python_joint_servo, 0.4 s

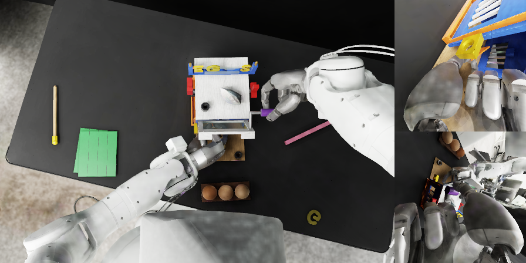R joints 126 -18 -61 75 -40 27 10, 449 -84 222, -59 15 -80, -81 -21 55, 16, tips -43 -82 195, -41 -106 195, -24 -78 96, -5 -82 91, 16 -87 80. L joints 18 -16 41 75 114 -7 -12, 421 39 31, 92 10 -38, 21 -95 24, 7, tips -40 86 192, -41 101 192, -25 77 99, -5 79 94, 14 83 85. Camera 245 48 1012, 15 4 -99, 24 -97 0
right.servo_j([2.195, -0.309, -1.061, 1.317, -0.691, 0.471, 0.176])
right.gripper.move(0.016)
right.move_thumb(-0.043, -0.082, 0.195)
right.move_index(-0.041, -0.106, 0.195)
right.move_middle(-0.024, -0.078, 0.096)
right.move_ring(-0.005, -0.082, 0.091)
right.move_little(0.016, -0.087, 0.080)
left.servo_j([0.316, -0.278, 0.718, 1.307, 1.985, -0.123, -0.210])
left.gripper.move(0.007)
left.move_thumb(-0.040, 0.086, 0.192)
left.move_index(-0.041, 0.101, 0.192)
left.move_middle(-0.025, 0.077, 0.099)
left.move_ring(-0.005, 0.079, 0.094)
left.move_little(0.014, 0.083, 0.085)

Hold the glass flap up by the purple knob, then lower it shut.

right.gripper.move(0.000)
left.servo_j([0.339, -0.227, 0.731, 1.246, 1.991, -0.096, -0.222])
left.gripper.move(0.000)
